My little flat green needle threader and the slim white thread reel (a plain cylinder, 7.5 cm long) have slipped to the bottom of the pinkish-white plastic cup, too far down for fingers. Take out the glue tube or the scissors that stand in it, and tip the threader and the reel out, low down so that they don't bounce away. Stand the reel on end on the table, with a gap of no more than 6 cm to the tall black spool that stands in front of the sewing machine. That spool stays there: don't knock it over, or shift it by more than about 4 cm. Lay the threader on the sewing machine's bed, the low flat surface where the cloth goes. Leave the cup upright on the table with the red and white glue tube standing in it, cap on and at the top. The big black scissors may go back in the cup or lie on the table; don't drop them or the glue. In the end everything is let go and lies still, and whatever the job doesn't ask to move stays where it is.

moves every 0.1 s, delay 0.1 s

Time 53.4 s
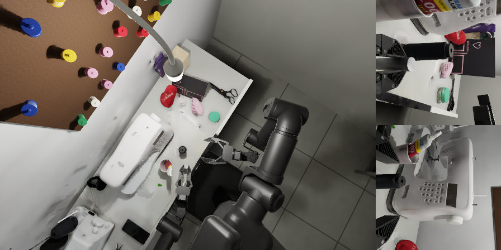C584 R516740248405524517518501598086e594665279 L499772222512531594599500487023e451722093

L503504512503500500490
L504503514503500500490
L503503511503500500490
L503502509
L502502506
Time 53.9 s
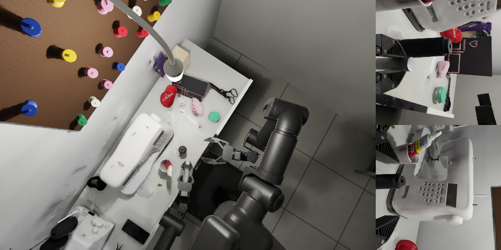C584 R516740248405524517518501598086e594665279 L500774228512527596599500487023e454726096

L502501506502500500490
L501502507
L502503507
L501500505
L500500502
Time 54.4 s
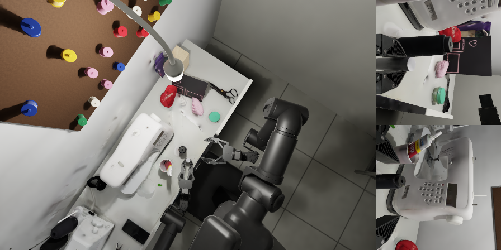C584 R516740248405524517518501598086e594665279 L501775231512525596599500487023e456728099

hold
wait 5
L501501500
L501503500
L500505500
L500506500
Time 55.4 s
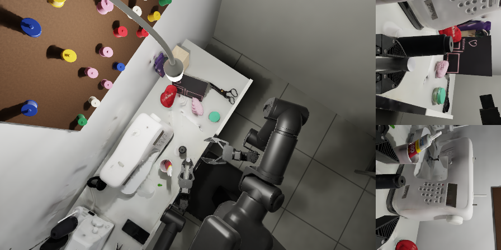C584 R516740248405524517518501598086e594665279 L501776231512525596599500487023e456729099

L500506500
L500508499
L500500500500500500490
L500500500
hold
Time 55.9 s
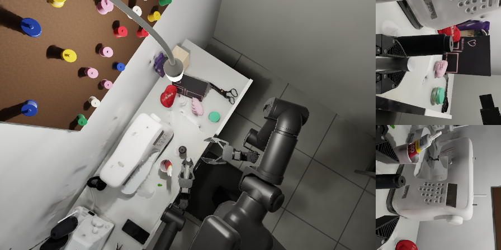C584 R516740248405524517518501598086e594665279 L502776232512524596599500487023e457729100

hold
L499501500500500500524
L499501500500500500524
L499501500500500500521
L500500500500500500509
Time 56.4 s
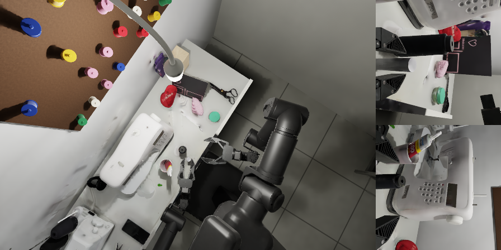C584 R516740248405524517518501598086e594665279 L501776232512524596599500487040e457729100

hold
hold
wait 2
L499497493
L498494487
L498494486
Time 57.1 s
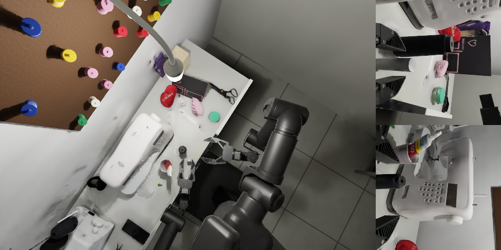C584 R516740248405524517518501598086e594665279 L501776230512524596599500487045e456729099

L500496493
L500496494
L500496493
L500497492
L500497493
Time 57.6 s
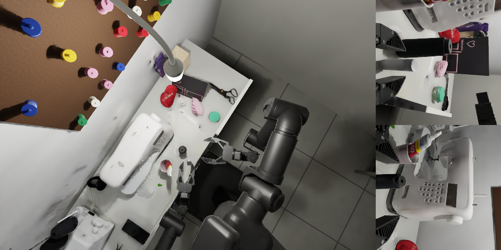C584 R516740248405524517518501598086e594665279 L500774226512524596599500487045e455726095

L500497493
L500497492
L501497495
L501499498
hold
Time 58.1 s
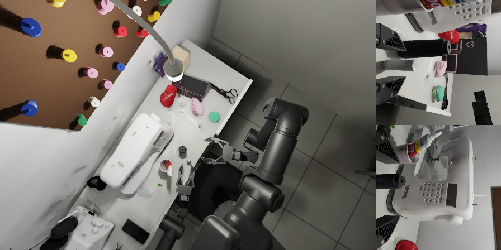C584 R516740248405524517518501598086e594665279 L500772223512524596599500487045e454724091

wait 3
L500499492499499499500
L499497485498498499500
L494496475495495498500
L490495469492492496500
L483497473490489494500
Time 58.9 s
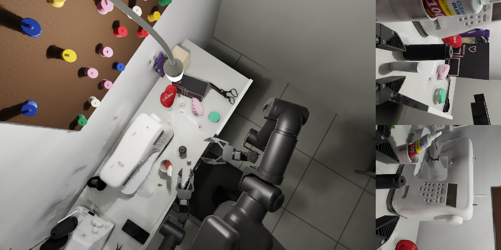C584 R516740248405524517518501598086e594665279 L497771214506530595600497495045e454720086

L479499481489488494500
L475500486489488494500
L473500488489488494500
L471500489489487495500
L472499490489487495500e499494495
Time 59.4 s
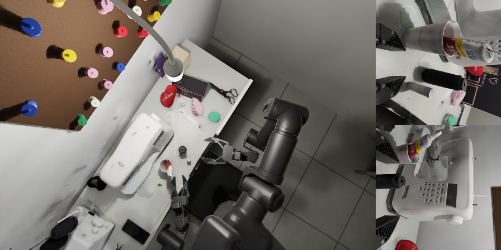C584 R516740248405524517518501598086e594665279 L484773206489551585597487520045e452714080

L473499489489488494500e499495497
L474499489489488494500
L475501491489487495500
L477501493489487495500
L481501495489488494500
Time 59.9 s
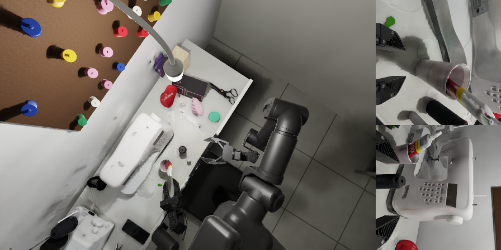C584 R516740248405524517518501598086e594665279 L473775200479569570589484543045e451713080

L481501496489488495500
L480502496489487495496
L481503495489487495500
L480503496490487495494
L480503496490487495500
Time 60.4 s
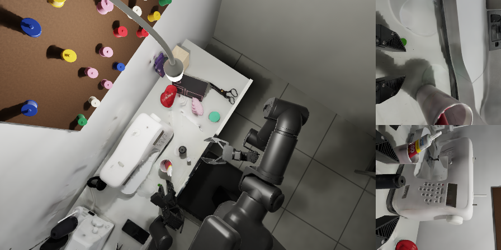C584 R516740248405524517518501598086e594665279 L464778195473585545573488567042e448715089

L480503495489487495500
L483503496490489495500
L487501499494492497500
L490503500495493498500
L494506500495494497500
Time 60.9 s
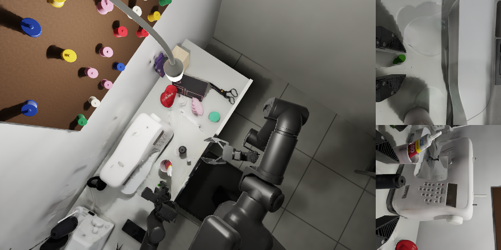C584 R516740248405524517518501598086e594665279 L457780193474593526561494579039e446717095

L495506500495495497500
L494506500495495498500e492495512
L496503501498496499500e490492509
L497503501498497500500
L499505500497497499500
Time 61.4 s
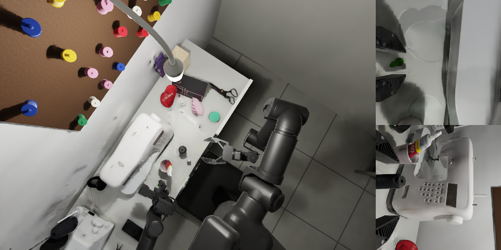C584 R516740248405524517518501598086e594665279 L456783192475595517553499585039e444717101

L499505501497497499500
L499502500e495495505
L499500501e494493502
L498499501
hold
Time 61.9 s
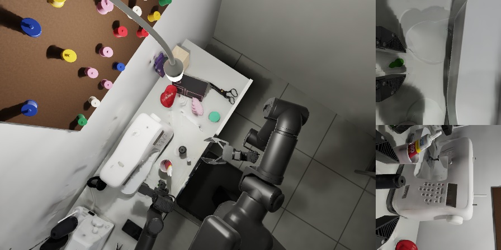C584 R516740248405524517518501598086e594665279 L455785192476596513551501586039e443716103

hold
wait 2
L499503499501500499500
L498505499
L498506498
L500506499e494493503
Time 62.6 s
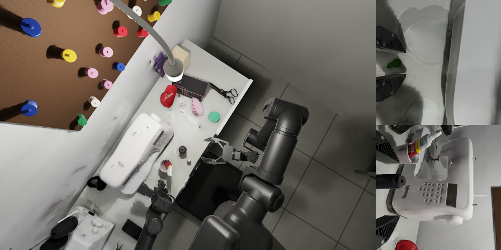C584 R516740248405524517518501598086e594665279 L455786192477596515551499586039e442715102

L501506499e492491504
L498504500
L500500500
hold
hold
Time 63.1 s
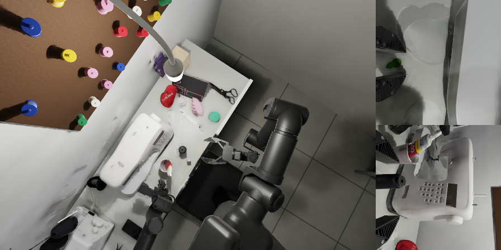C584 R516740248405524517518501598086e594665279 L455787192477596515551499586039e441713103

hold
L500500500500500500461
L500500500500500500461
L500501500500500500470
L500500500500500500485
L500499500500500500485
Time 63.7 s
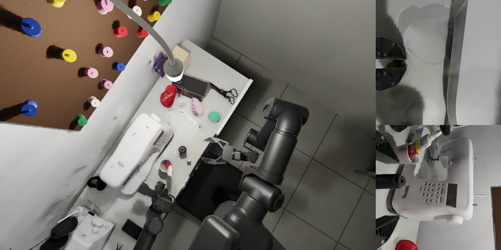C584 R516740248405524517518501598086e594665279 L455787192477596515551499586016e441713103

L500499499500500500485
L500489500
L500480500
L498473503
L498473502
L498483502e491487503
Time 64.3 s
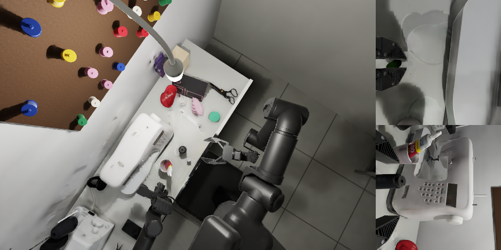C584 R516740248405524517518501598086e594665279 L455780192477596514551500586016e439711103

L498493502e493490503
L498498501
hold
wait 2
L497495501502501502490
L495490502503501504490
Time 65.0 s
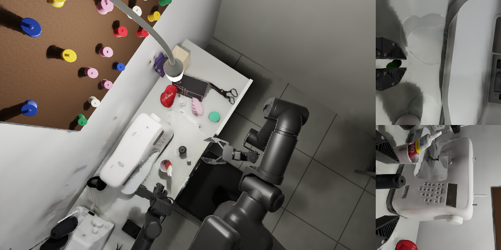C584 R516740248405524517518501598086e594665279 L455776192476596516551499586016e437707103

L488480502506502510490
L483473503508503514490e494484491
L479471502509503515490e493481489
L475470503509504516490
L470480503507503512490
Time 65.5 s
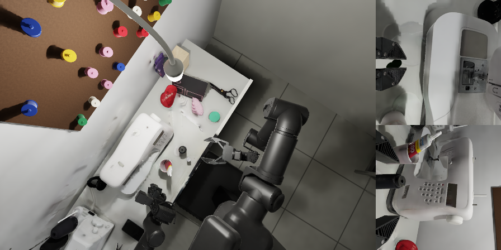C584 R516740248405524517518501598086e594665279 L447765194458586529555499584016e436703099

L467489504505502509490
L467493503504501507490
L466495505503501506490
L463498506503500506490
L462498506503500506490
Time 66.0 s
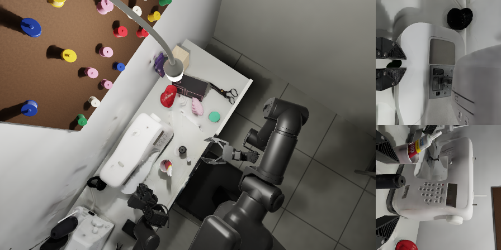C584 R516740248405524517518501598086e594665279 L432760197449577538558499581016e435698094

L466503507501500504490
L466505511501500503490
L476505511
L485504507
L494502504500500500519
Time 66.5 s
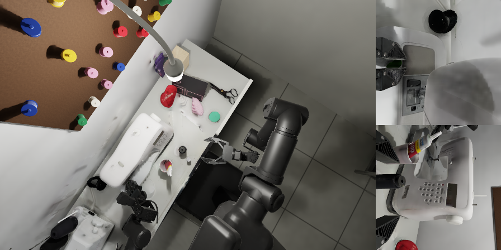C584 R516740248405524517518501598086e594665279 L417763202445573540559500581016e434696094

L497500502500500500519
L499499501500500500517
L499500500500500500507
hold
hold
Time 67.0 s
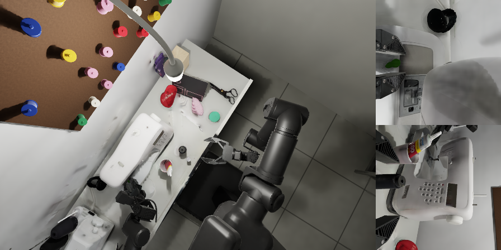C584 R516740248405524517518501598086e594665279 L417763202445573540559499581033e434696095

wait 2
L503497498
L507495495
L516488490
L523483485
L528477483
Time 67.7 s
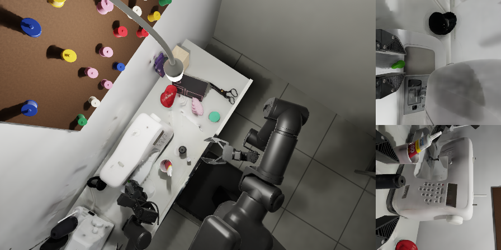C584 R516740248405524517518501598086e594665279 L420759199445573540558500581033e435695093

L529473482
L522477487
L515482492
L507491496
L502497499
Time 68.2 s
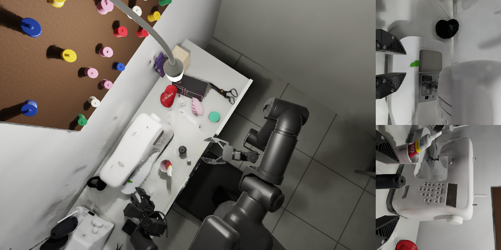C584 R516740248405524517518501598086e594665279 L431749192445573540559500581033e436692087

hold
hold
hold
hold
hold
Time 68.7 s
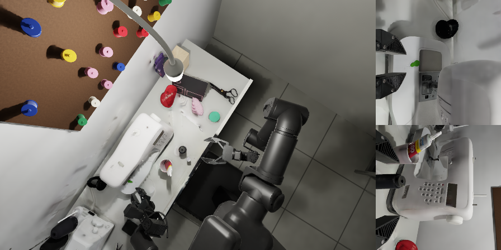C584 R516740248405524517518501598086e594665279 L430749192445573540559500581033e436692087

hold
hold
hold
hold
hold
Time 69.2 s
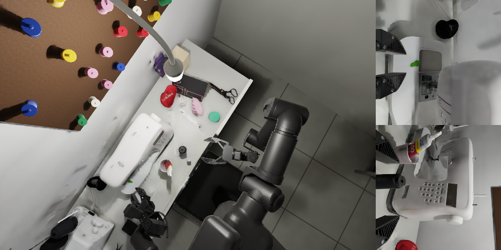C584 R516740248405524517518501598086e594665279 L430749192445573540558500581033e436692087

hold
hold
hold
hold
hold
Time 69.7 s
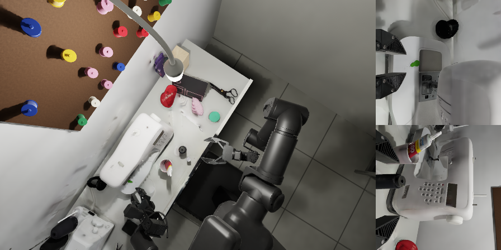C584 R516740248405524517518501598086e594665279 L430749192445573540558500581033e436692087

done
